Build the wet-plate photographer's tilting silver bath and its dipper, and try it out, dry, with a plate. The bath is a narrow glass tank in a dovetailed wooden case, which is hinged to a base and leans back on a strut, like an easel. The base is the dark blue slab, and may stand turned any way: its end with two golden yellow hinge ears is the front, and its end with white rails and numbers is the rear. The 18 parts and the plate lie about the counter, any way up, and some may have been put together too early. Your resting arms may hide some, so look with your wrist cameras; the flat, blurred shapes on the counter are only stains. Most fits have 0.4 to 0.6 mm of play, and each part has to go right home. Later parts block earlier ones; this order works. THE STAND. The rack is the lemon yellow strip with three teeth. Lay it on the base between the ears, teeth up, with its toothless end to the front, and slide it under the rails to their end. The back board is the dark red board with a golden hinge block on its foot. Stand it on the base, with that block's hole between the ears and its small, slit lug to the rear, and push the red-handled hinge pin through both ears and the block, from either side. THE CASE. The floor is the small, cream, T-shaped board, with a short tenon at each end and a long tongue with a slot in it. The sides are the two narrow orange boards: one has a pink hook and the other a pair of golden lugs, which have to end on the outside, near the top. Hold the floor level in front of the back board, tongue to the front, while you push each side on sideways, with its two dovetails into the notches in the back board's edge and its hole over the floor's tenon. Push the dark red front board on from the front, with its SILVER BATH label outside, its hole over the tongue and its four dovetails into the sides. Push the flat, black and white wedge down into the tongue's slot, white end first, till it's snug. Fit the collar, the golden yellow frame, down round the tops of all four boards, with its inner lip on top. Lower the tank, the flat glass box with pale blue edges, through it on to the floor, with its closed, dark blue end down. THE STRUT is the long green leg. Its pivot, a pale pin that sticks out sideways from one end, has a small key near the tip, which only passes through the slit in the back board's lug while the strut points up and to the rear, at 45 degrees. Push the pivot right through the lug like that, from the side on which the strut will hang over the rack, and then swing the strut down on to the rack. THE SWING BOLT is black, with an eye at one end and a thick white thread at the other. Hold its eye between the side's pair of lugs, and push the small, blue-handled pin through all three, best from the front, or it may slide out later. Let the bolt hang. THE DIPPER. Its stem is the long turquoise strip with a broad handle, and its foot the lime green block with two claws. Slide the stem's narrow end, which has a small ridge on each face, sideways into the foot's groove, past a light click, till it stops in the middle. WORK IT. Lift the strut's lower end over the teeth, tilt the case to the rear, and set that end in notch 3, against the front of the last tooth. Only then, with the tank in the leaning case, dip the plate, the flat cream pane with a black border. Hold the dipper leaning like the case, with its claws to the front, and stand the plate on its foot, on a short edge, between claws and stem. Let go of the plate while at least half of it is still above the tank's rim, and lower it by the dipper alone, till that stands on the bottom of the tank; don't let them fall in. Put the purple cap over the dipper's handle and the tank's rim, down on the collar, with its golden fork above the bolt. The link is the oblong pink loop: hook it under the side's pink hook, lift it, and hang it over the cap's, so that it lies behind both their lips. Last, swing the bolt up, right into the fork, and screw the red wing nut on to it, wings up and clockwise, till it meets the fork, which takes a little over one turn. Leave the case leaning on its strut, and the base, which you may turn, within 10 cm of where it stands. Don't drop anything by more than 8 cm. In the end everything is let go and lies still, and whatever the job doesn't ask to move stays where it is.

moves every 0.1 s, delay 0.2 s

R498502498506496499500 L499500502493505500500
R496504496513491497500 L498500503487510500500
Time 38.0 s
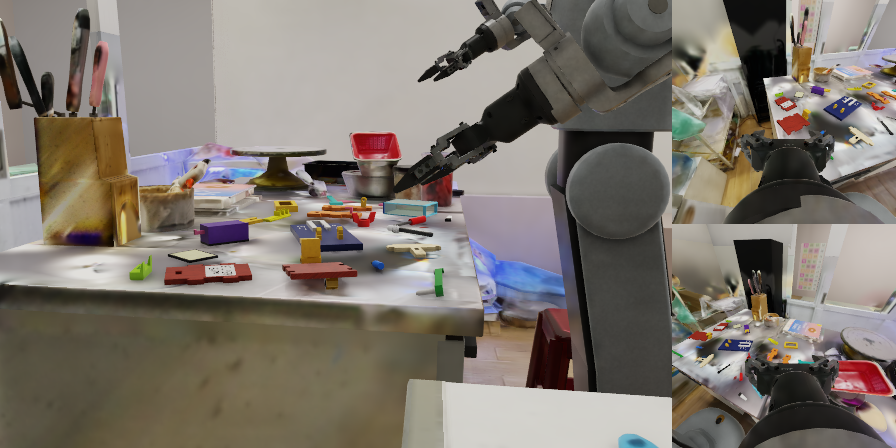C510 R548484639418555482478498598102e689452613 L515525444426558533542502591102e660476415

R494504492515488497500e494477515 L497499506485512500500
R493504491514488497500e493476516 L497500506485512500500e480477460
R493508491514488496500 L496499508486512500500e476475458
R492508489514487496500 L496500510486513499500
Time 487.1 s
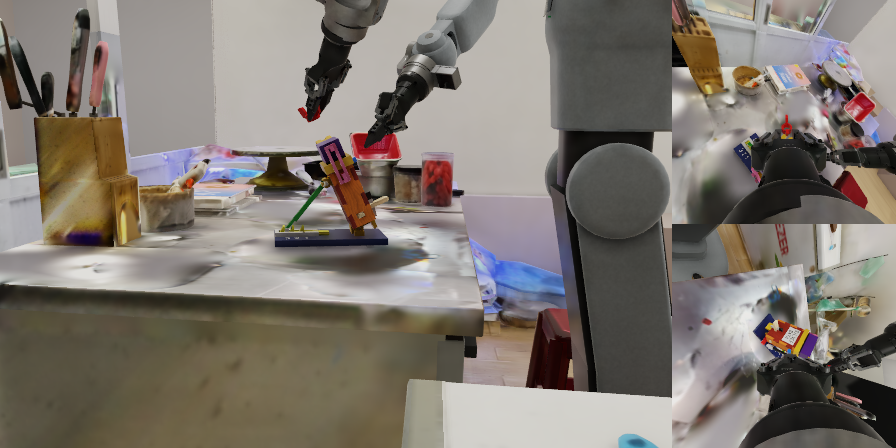C510 R510519559447561441461421454000e600415651 L485504551473574561560464571024e523403426

R502512498489514494500 Le499507496
R502512499489514494500
R501512499489514494500
R500511497489514494500
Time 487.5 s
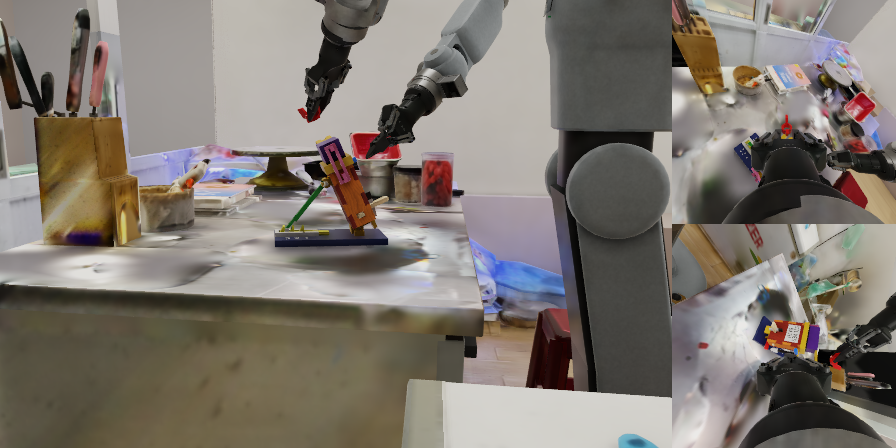C510 R510525560439557445445419477000e600421652 L485504551473575561560464571024e522404425

R499511497488514495500
R498511496488513495500
R497512495491509495500
R494509495495506498500
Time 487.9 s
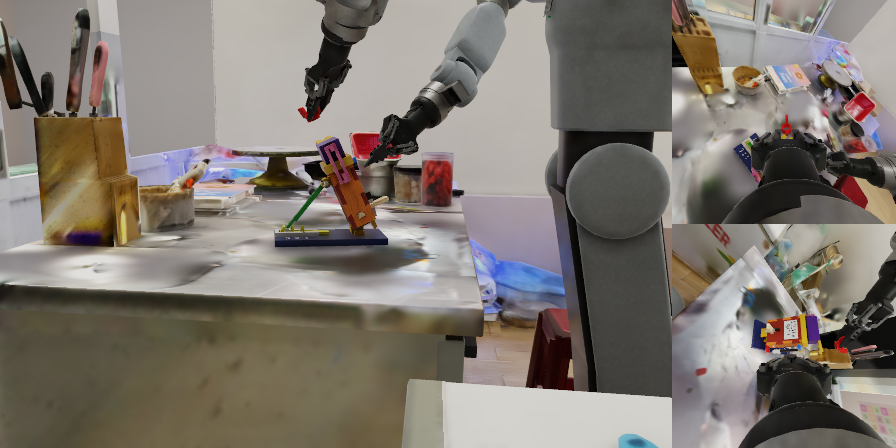C510 R509529559432553449437423505000e597427652 L485504551473574561560464571024e522404425

R494507496497504499500
R496506496
R495504497 Le499506496
R495503497 Le499506496
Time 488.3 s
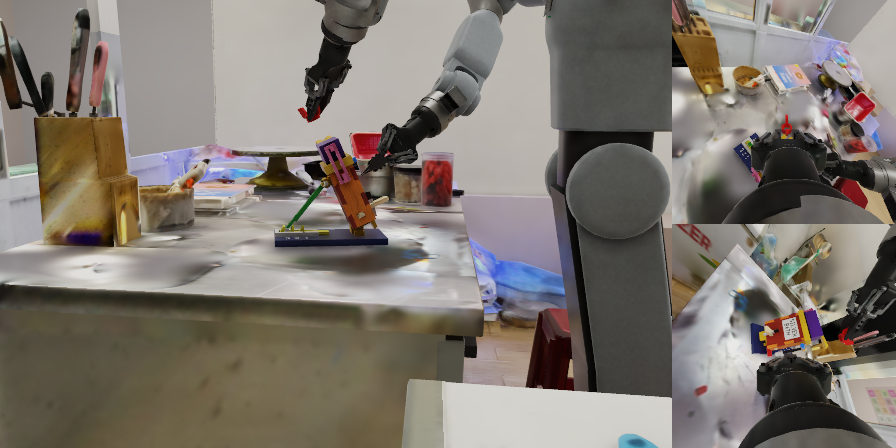C510 R508532557430552450436424511000e593430652 L485504551473575561560464571024e522405425

R496503497
R496503498
R496503498
R495502498
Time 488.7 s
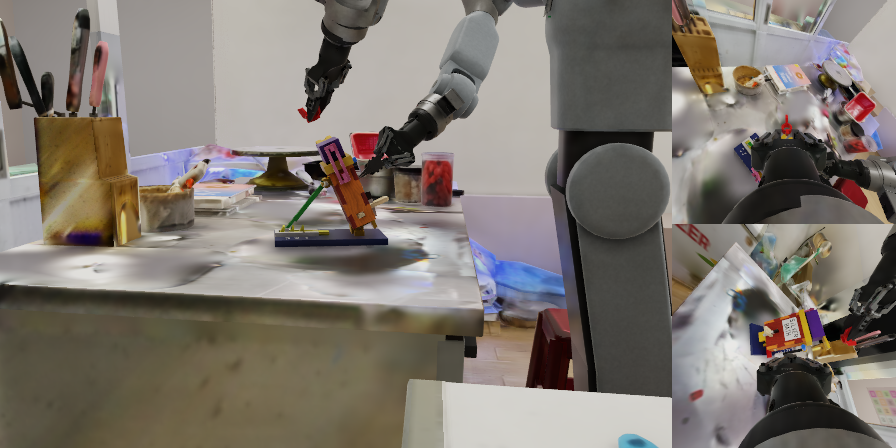C510 R506533556430552450436424511000e589431651 L485504551473575561560464571024e522406424

R497501499
hold
hold
hold
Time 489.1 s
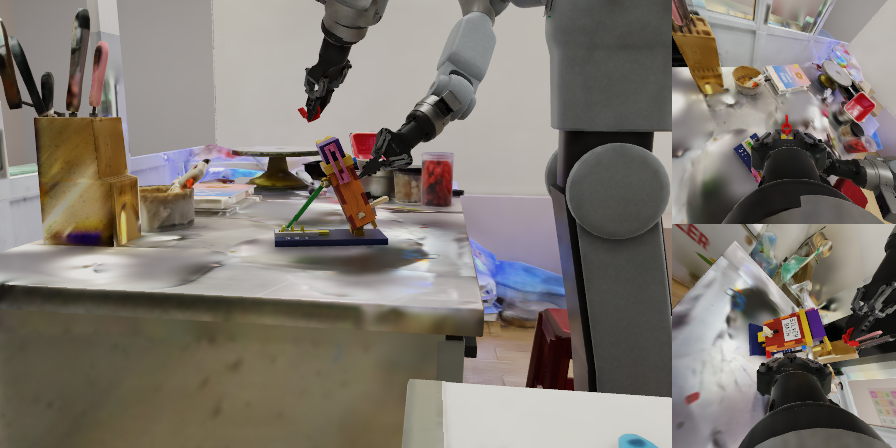C510 R505533556430552450436424511000e587431650 L485504551473575561560464571024e522406424

R496503498
R494505494
R493505493501500500500
R494505493
R494504494
R495504496
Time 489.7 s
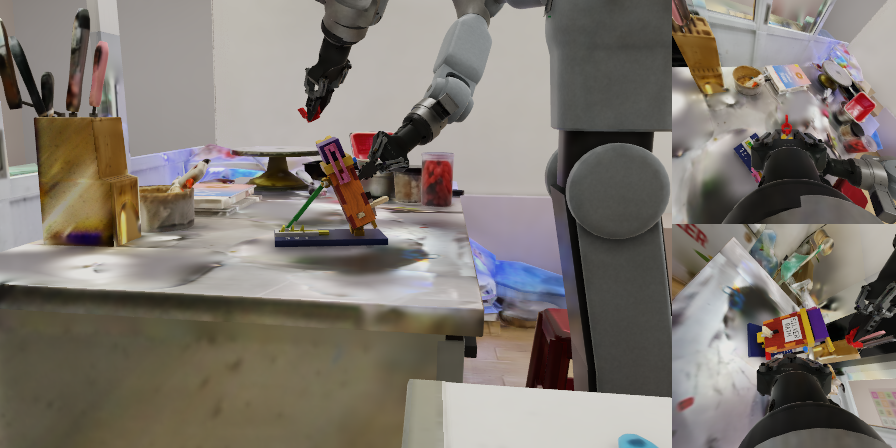C510 R502536553430552451436424511000e583433648 L485504551473575561560464571024e522406424

R495504497
R495504497e487497494
R495504497e486496493
R495504497
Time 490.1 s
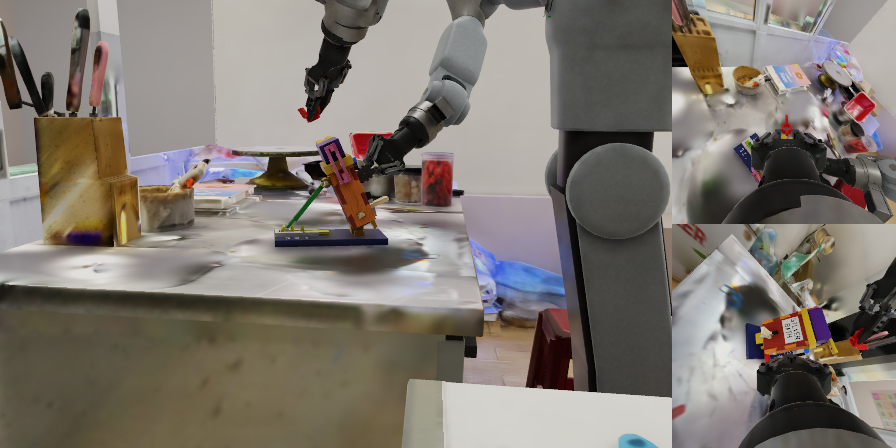C510 R501537552430552451436424512000e579433647 L485504551473575561560464571024e522406424

R496503501
R497503505
R497502510
R497503515
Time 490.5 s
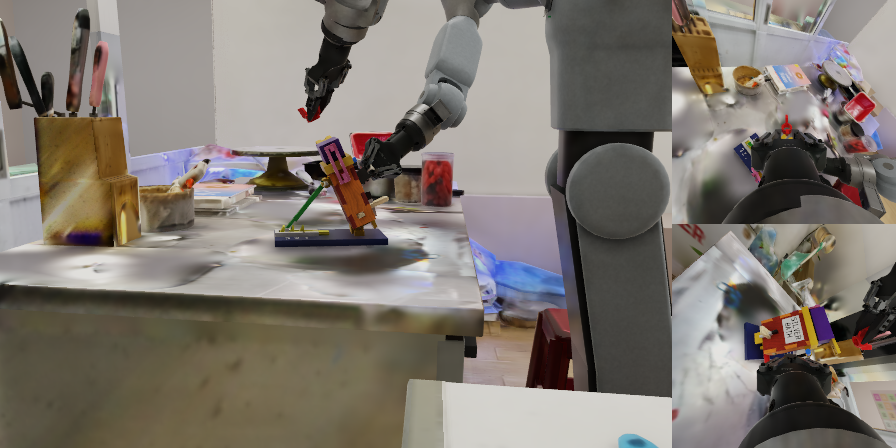C510 R499538552430552450436424511000e577433646 L485504551473575561560464571024e522406424

R495500517
R494497518e507491503
R493494517e508489503
R493493516
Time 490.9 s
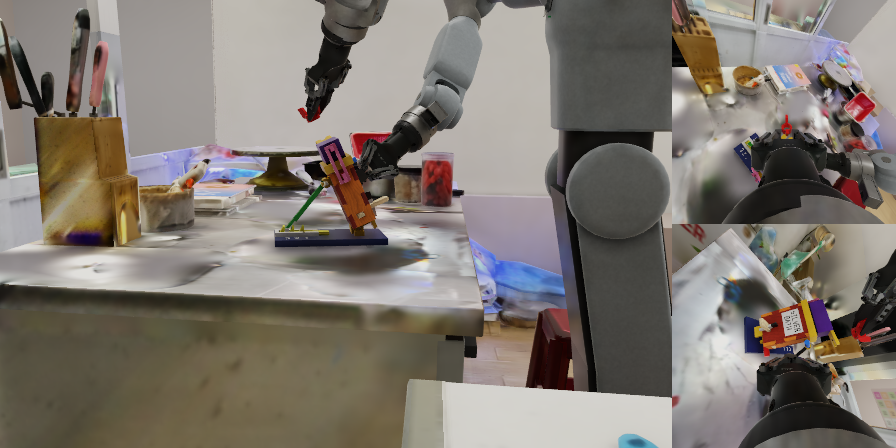C510 R498538557431552450435424511000e579431647 L485504551473575561560464571024e522406424

R493490514
R493488512
R492486509
R492485508
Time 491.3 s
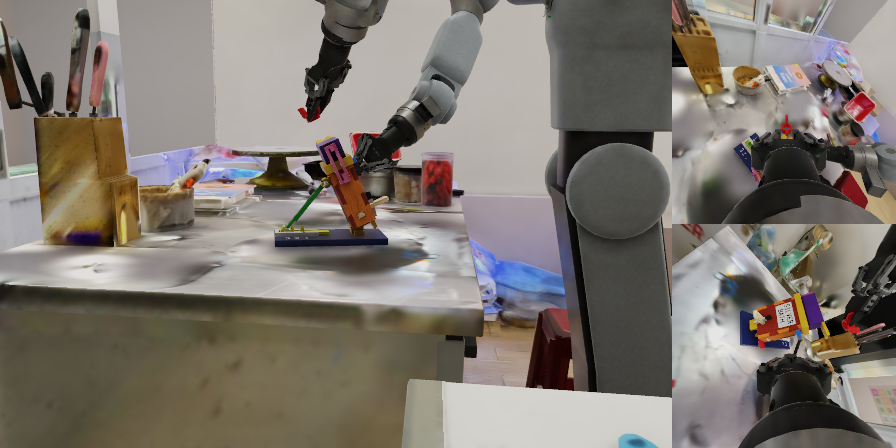C510 R496535562431552450435425511000e582428648 L485504551473575561560464571024e522406424

R492484505
R493484502
R494483497
R494482495
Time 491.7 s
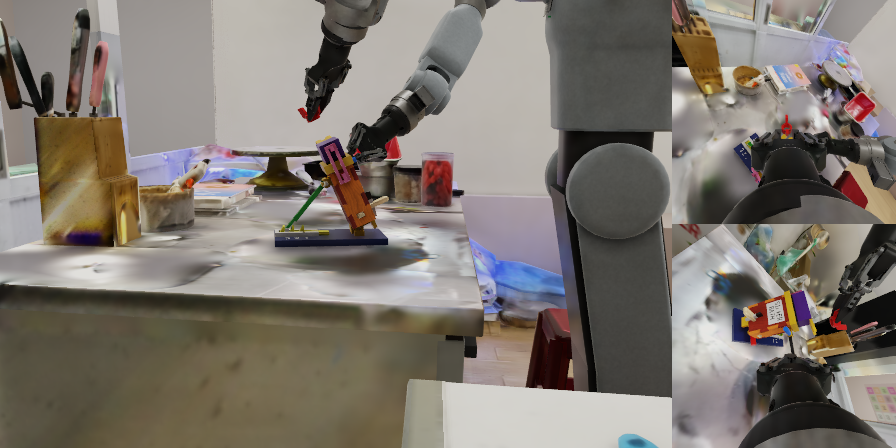C510 R493530564430553451435424511000e585425649 L485504551473575561560464571024e522406424

R494483493
R495484491
R496486488
R497488485
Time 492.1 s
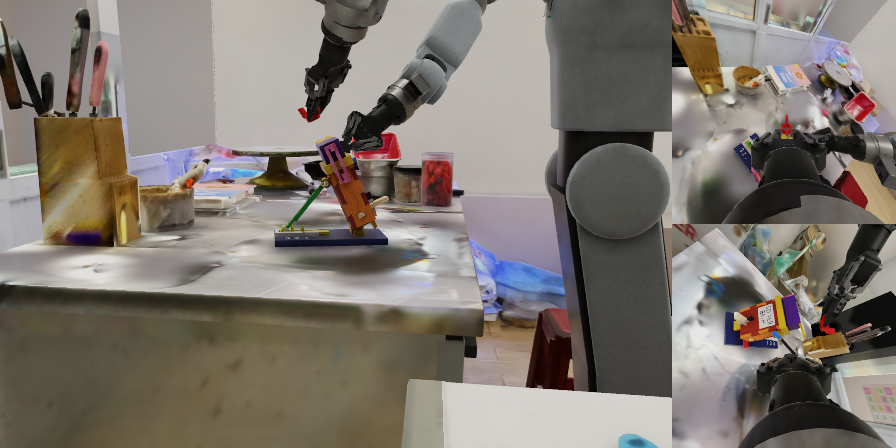C510 R490524562430552451435424511000e586423648 L485504551473575561560464571024e522406424

R499491487
R500494489e498502500
R500496490
R501497491
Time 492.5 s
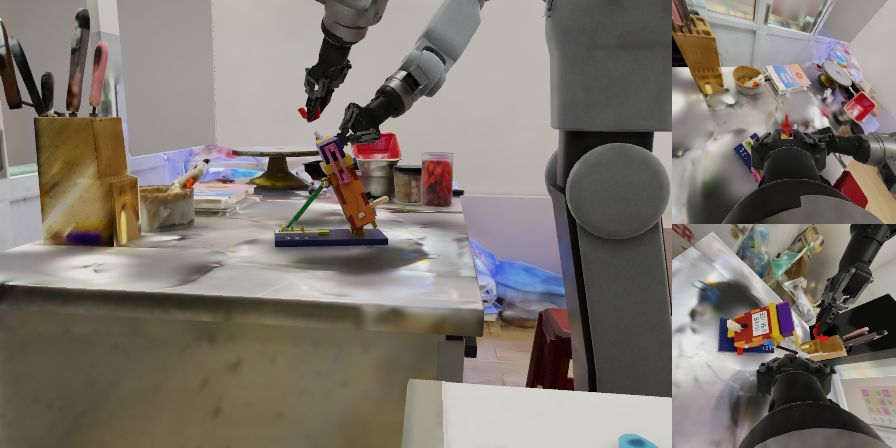C510 R489520558430552451436424511000e584422648 L485504551473575561560464571024e522406424

R502498494
R502498494
R502499494
R502499493
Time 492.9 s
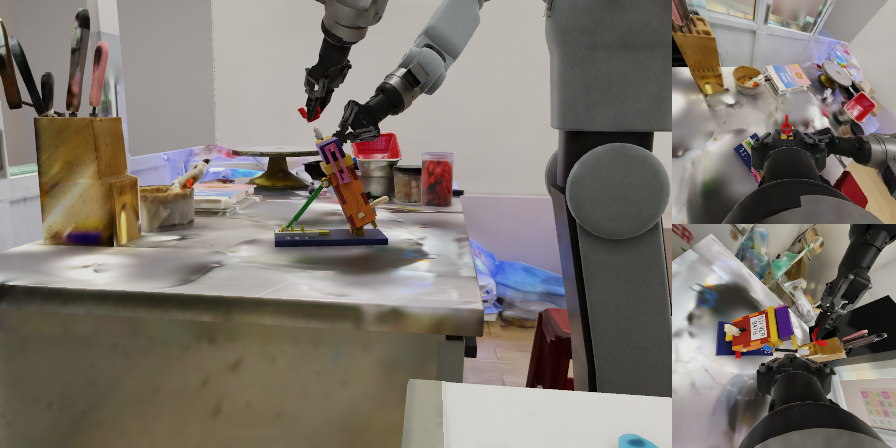C510 R489520556430552451436424511000e583422648 L485504551473575561560464571024e522406424

R502499493
R502499493
R502499493
R501499495
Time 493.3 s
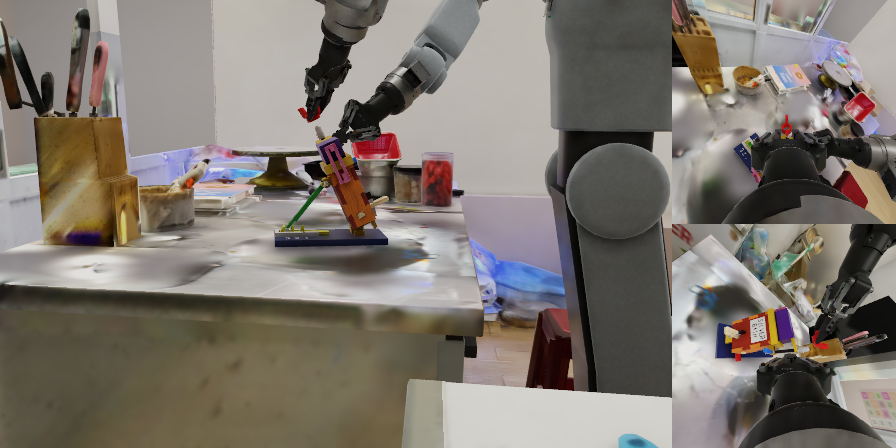C510 R489520554430552451436424511000e582422647 L485504551473575561560464571024e522406424

R501499497
R501500498
R501500498
R501500498
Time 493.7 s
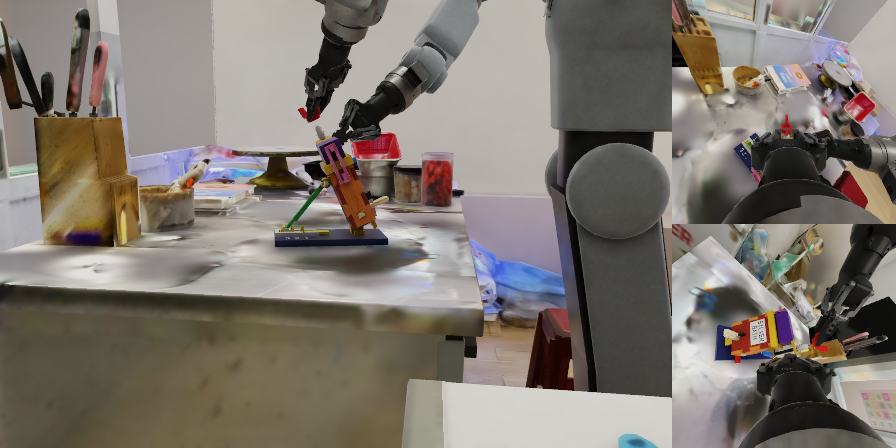C510 R489520553430552451436424511000e582422647 L485504551473575561560464571024e522406424

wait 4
L501502500
L502505499
L502504499499501500490
L502504499
L502505500
L502504500499500500490
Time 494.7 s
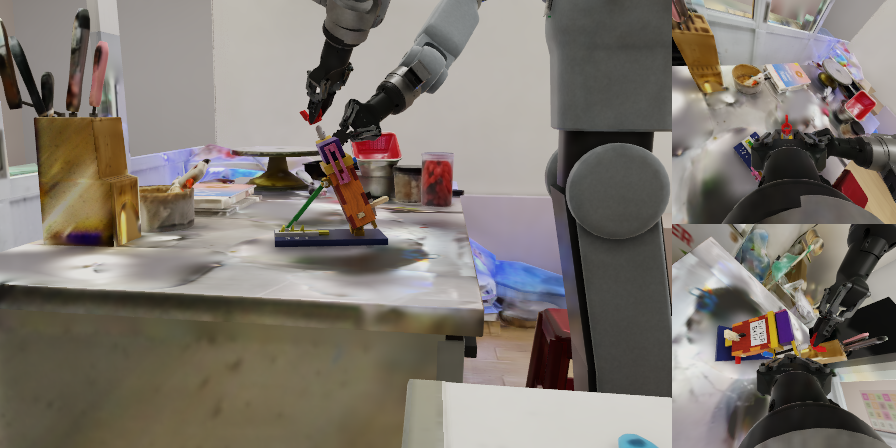C510 R489520553430552451436424511000e581422647 L486505550474575561561464571024e522406424

L503505500
L503506501
L502505501
L501503500
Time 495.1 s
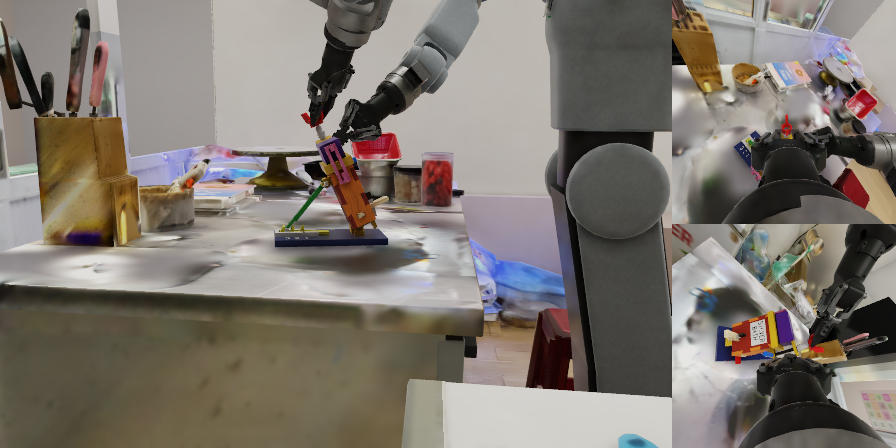C510 R489520553430552451436424511000e581422647 L487507551474575560561465571024e521406425

hold
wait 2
L501503500
L502505500501499501490
L503506500
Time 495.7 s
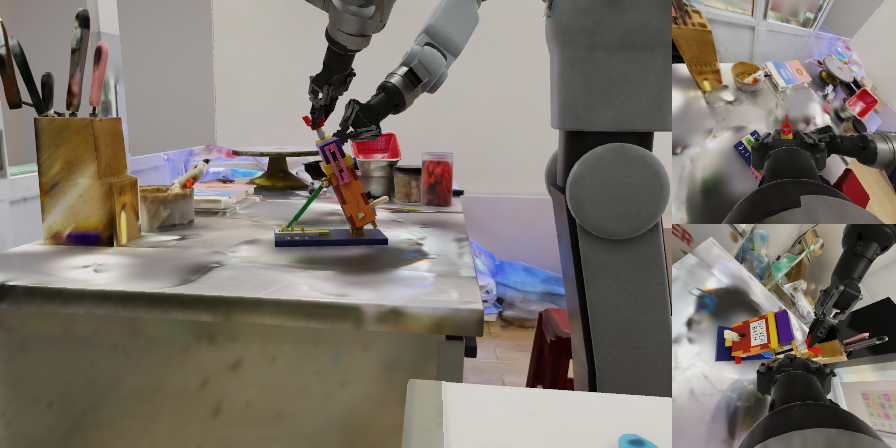C510 R489520553430552451436424511000e581422647 L487508551473575560561465571024e521407425

L503504500
L500502500
L500502500
L501502500
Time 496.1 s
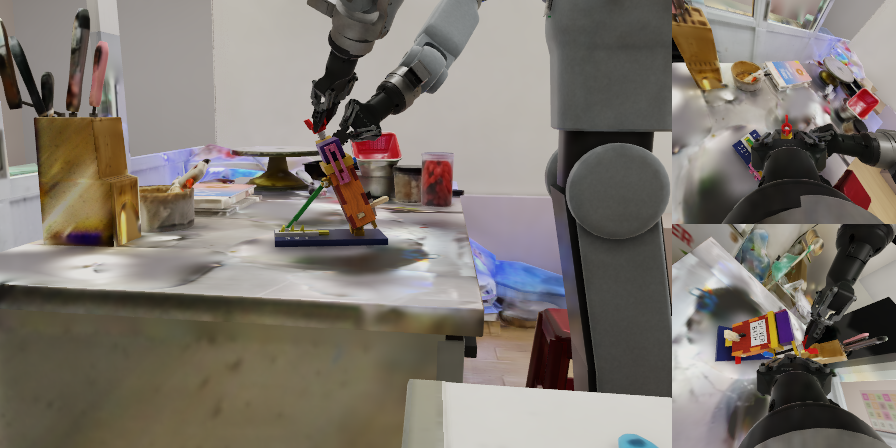C510 R489520553430552451436424511000e581422647 L488509551473575561561465571024e521408425

L501502500
L502503500
L502504500
L503505500
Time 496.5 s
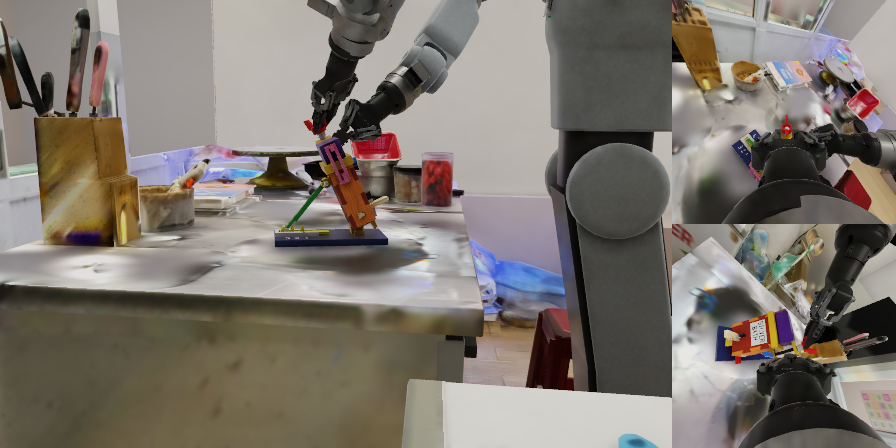C510 R489520553430552451436424511000e581422647 L488510551472575561560465571024e521408425

L500500500
L500500500500500500490
hold
hold
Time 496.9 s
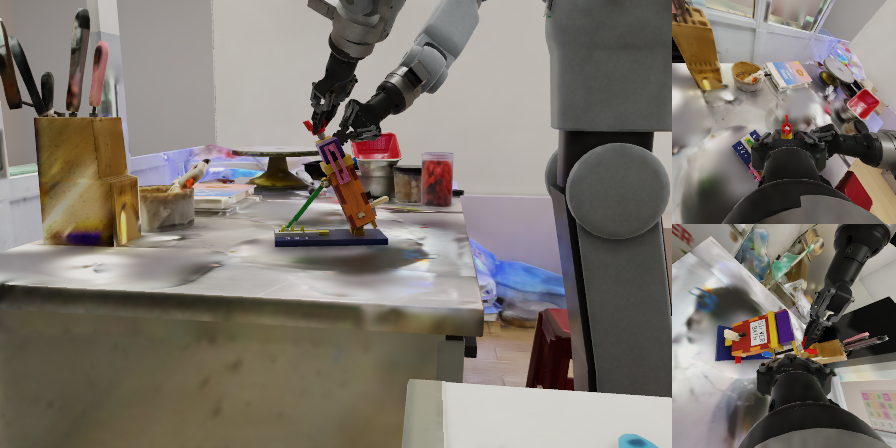C510 R489520553430552451436424511000e581422647 L487510551472574561561465571024e520408425

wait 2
L500500500
L500498499
L500497498500498501490
L500497498500497501490
L501497500
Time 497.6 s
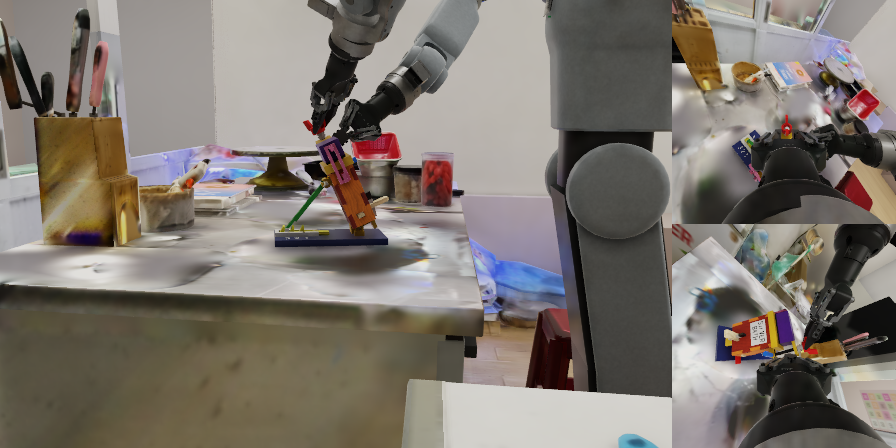C510 R489519553430552451436424511000e581422647 L487510550470574560560465572024e520408425

L500497500
L499497501
L499497501
L498497501
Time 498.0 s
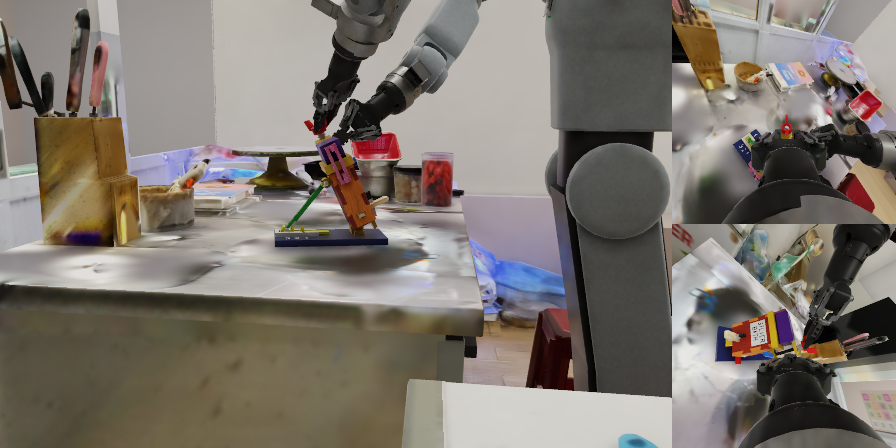C510 R489519553430552451436424511000e581422647 L488510550470574560559465573024e521408425

L499498500
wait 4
L499500500501498502490
L499500499501497503490
L503502499
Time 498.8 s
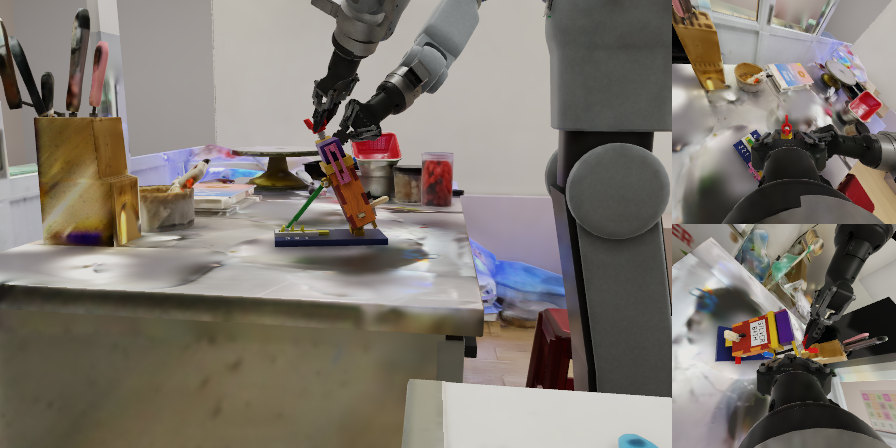C510 R489520553430552451436424511000e581422647 L487509551467573560558465574024e521408425

L503503499
L501503499
L501504499
L501505499
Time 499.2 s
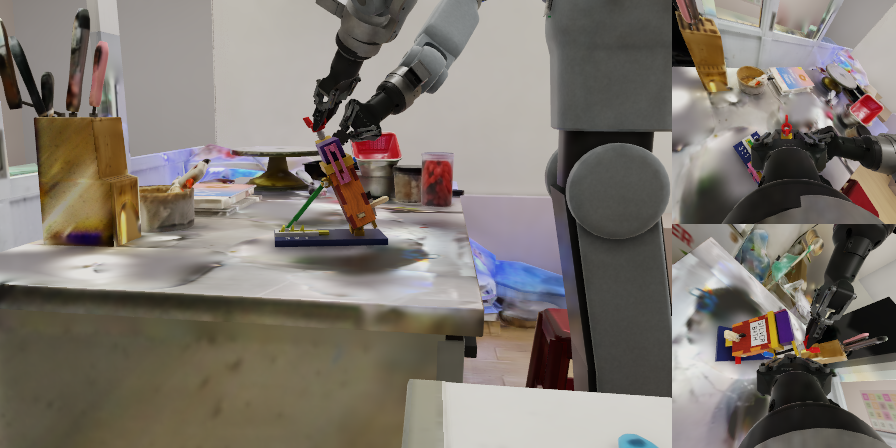C510 R489520553430552451436424511000e581422647 L487509551466572560558466574024e521408425

L502506500
L502505500
L502505500
L503505499
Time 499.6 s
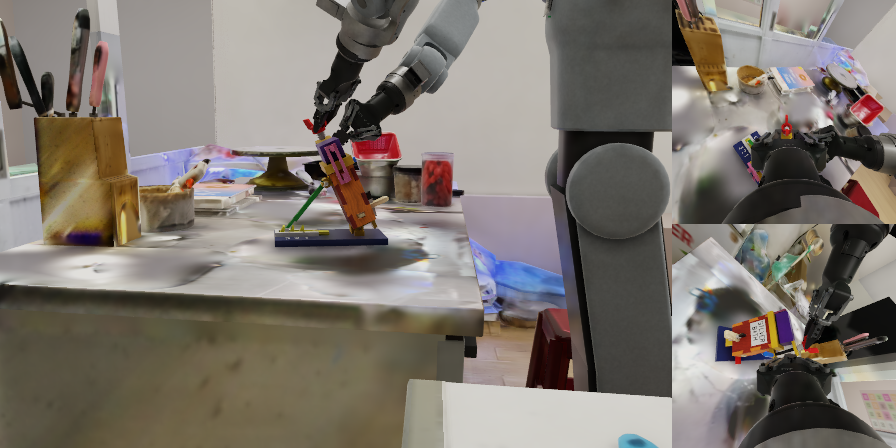C510 R489520553430552451436424511000e581422647 L488510551466572560558466574024e520409425

L504506499
L504505499
L500500500500500500490
L500500500
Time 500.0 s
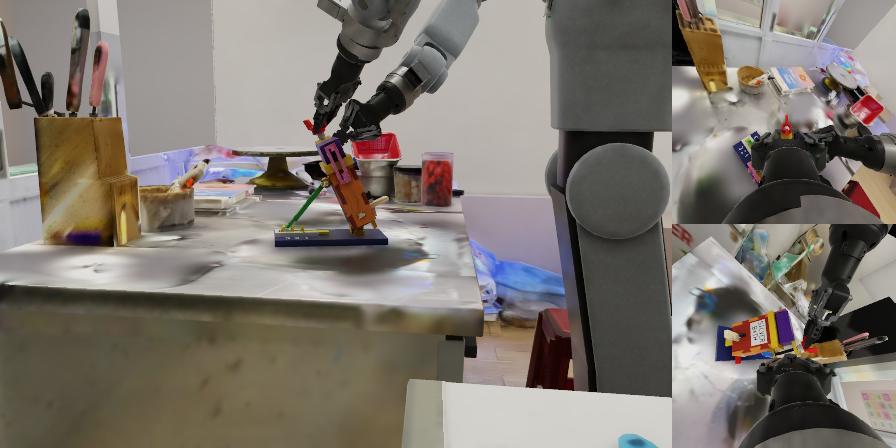C510 R489520553430552451436424511000e581422647 L488510551465572560558466574024e520409425

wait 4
L500501500500500500514
L500501500500500500509
L500501500500500500507
hold
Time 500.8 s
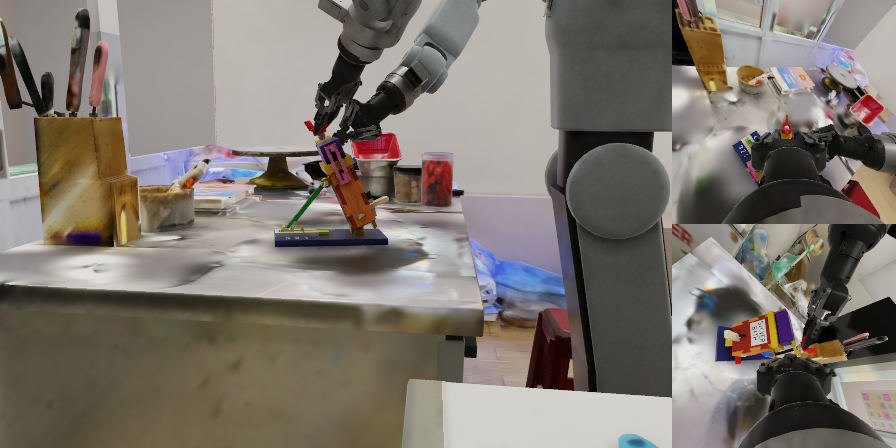C510 R489520553430552451436424511000e581422647 L488510551465572560558466574032e520409425

L498492497
L496483495
L495479495499503504500
L497480497498506508500
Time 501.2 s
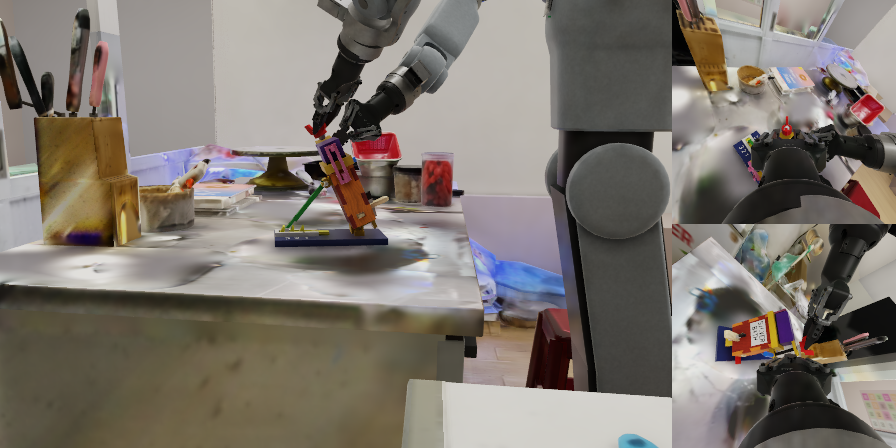C510 R489520553430552451436424511000e581422647 L487507549465572560557466574032e521408424

L500488498496508511500
L501494499495509514500
L502496499495509515467
L503495500496510515467
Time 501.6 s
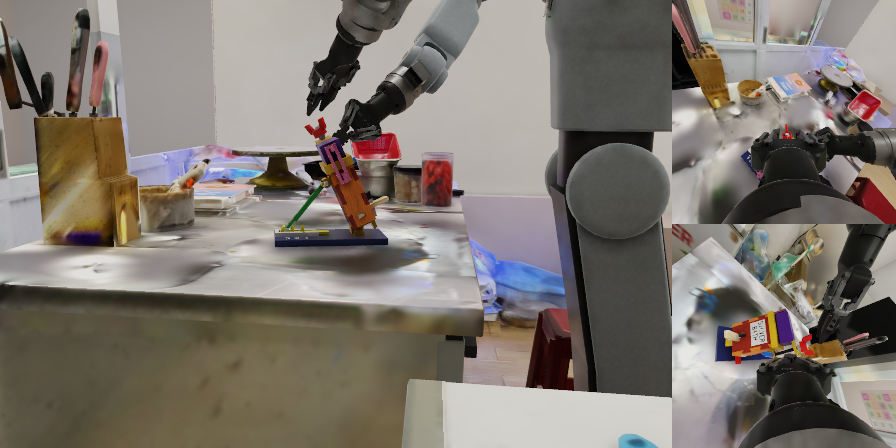C510 R489520553430552451436424511000e581422647 L485501549459568561571483568027e524403423

L503495500496510515478
L502496500496509515500
L502496500496509515500
L502496500496509515500
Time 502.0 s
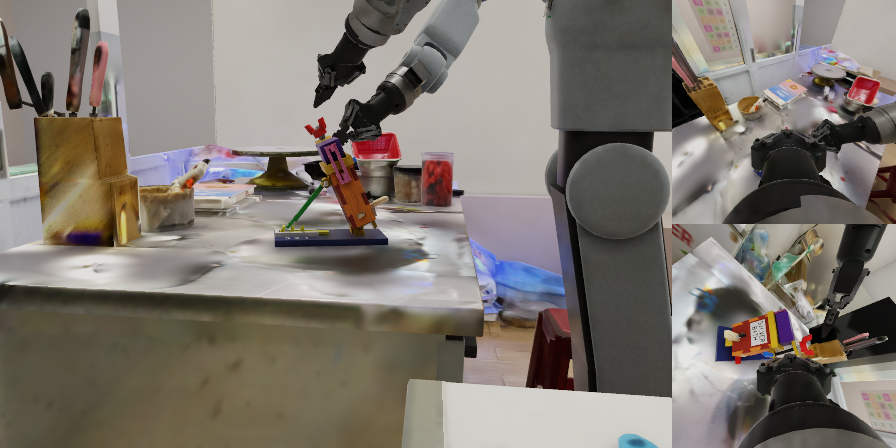C510 R489520553430552451436424511000e581422647 L485499549453562563581502559000e524401424

L502496500497509515500e500500501
L502496500497509516500e499502501
L502497499497508515500
L502498500497508515500
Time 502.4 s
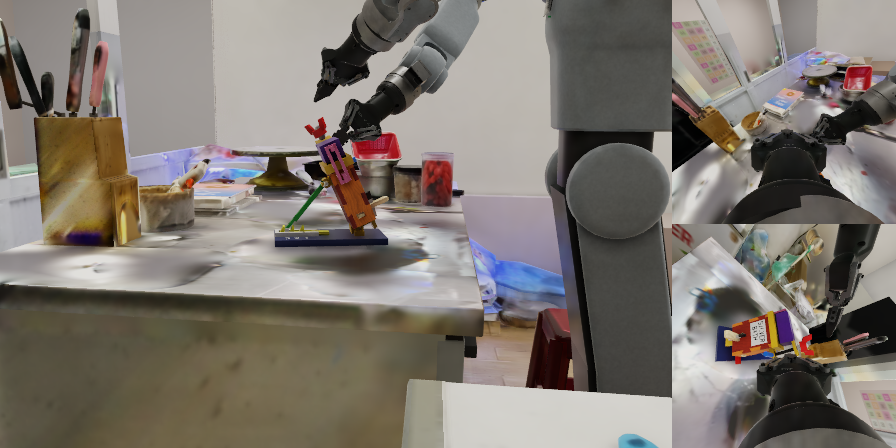C510 R489520553430552451436424511000e581422647 L485496549447551568585527545000e524399426

L501497501498508516500
L501497500498508516500
L502498499498508516500
L502498500499507516500
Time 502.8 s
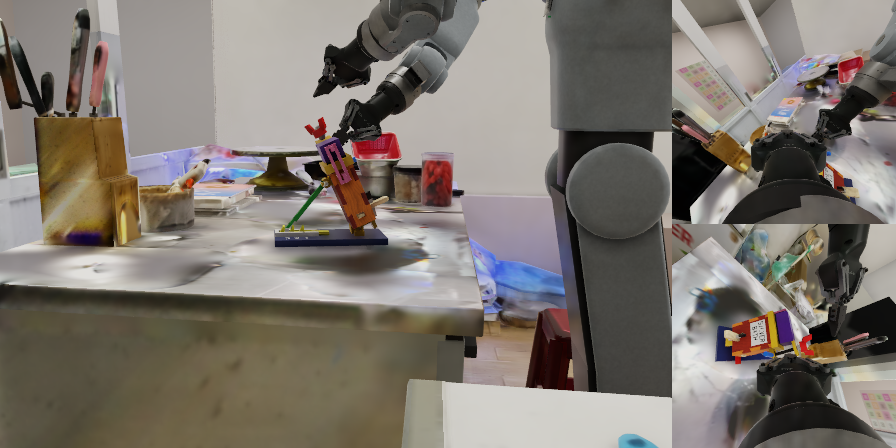C510 R489520553430552451436424511000e581422647 L485494550445541573581546535000e523399428

L502500500499507516500e494509504
L502500500499507516500e494510503
L499500498499506516500
L498500499498507517500
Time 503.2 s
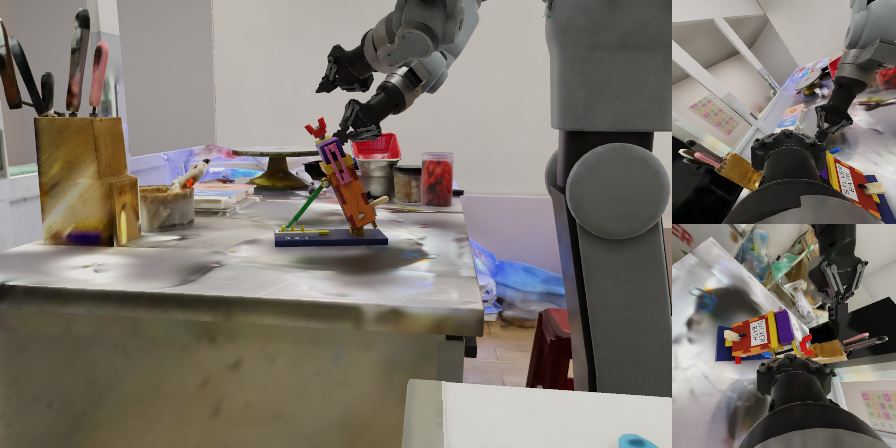C510 R489520553430552451436424511000e581422647 L486492551445528579571566526000e521401430

L498500500498507517500
L497500499498506517500
L498501499499506517500
L498501499499506517500e494513503
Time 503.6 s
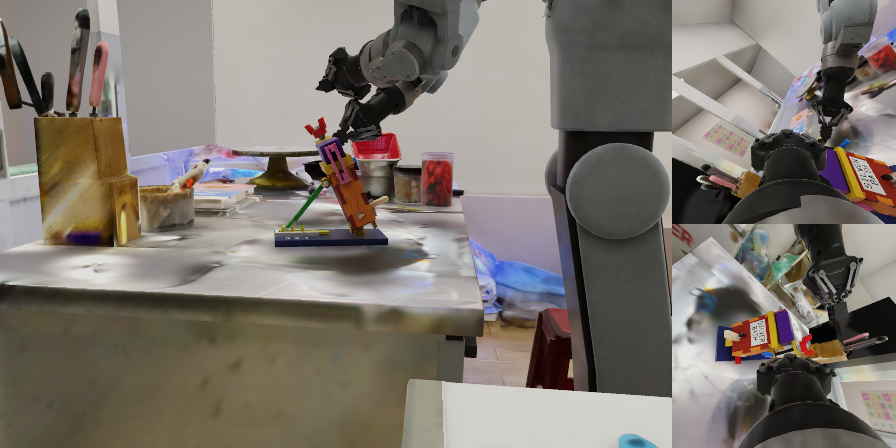C510 R489520553430552451436424511000e581422647 L486490551448515584554582519000e519404433

L497502499498506517500e495512502
L496500499498506517500
L496500499498506517500
L497501500498506517500
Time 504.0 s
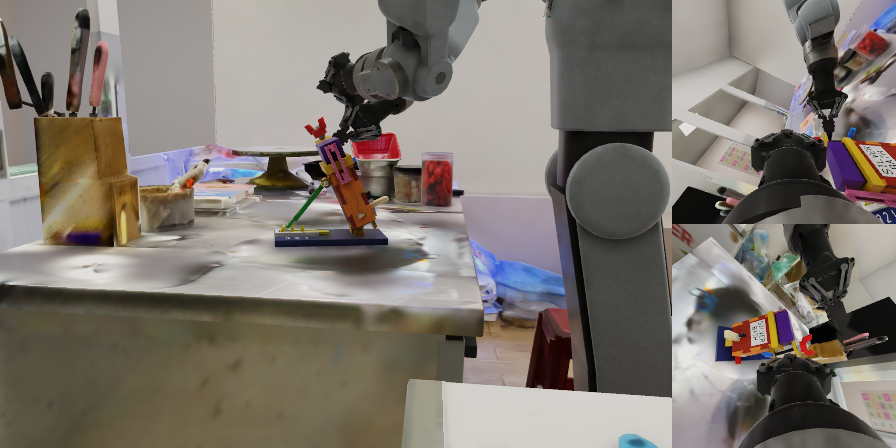C510 R489520553430552451436424511000e581422647 L487489552455503589533593513000e517408436

L497502500497507518500
L497501500497507518500
L496500499497506518500e498508499
L497501500497507517500e498509496
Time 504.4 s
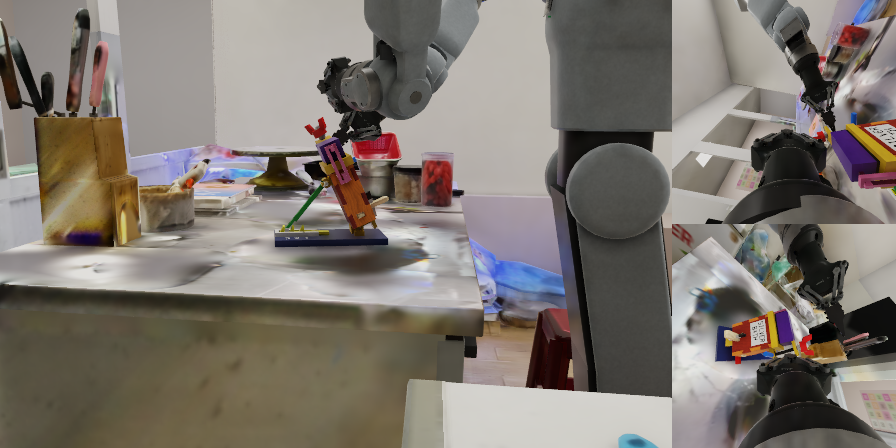C510 R489520553430552451436424511000e581422647 L487489552465496594510599508000e515410439

L496500499497506517500
L496500500497506518500
L497502500498504510500
L496501499e500504496
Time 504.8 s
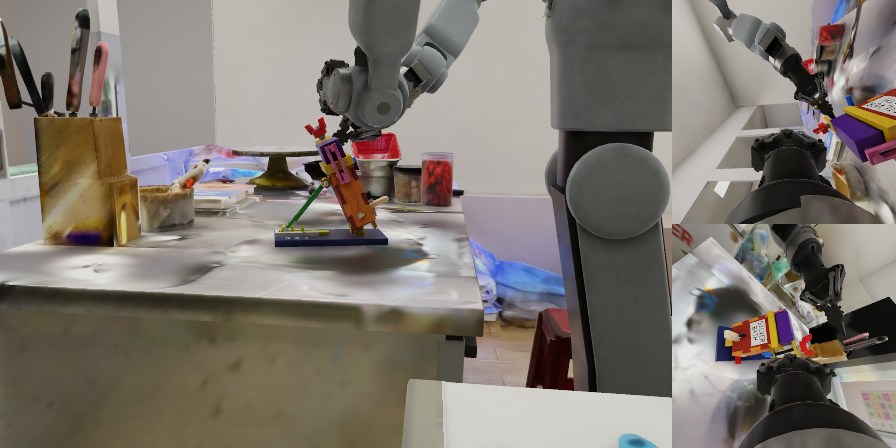C510 R489520553430552451436424511000e581422647 L488489552477492597485599505000e514412439

Le501503494
hold
hold
hold
